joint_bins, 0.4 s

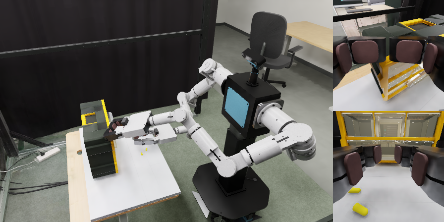R joints 128 -65 -9 93 -58 -84 -68, 669 -236 82, 100 0 4, 1 -100 -2, 39. L joints -149 -102 145 -77 -6 60 -39, 861 -78 324, 80 -47 -37, -52 -86 -2, 0. Torso joints 48. Base. Camera 894 1022 1174, -28 -78 -56, -94 34 0

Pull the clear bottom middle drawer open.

131 127 129 120 131 134 132 96 128 128 128 128 128 128 128 0 128 128 128 128
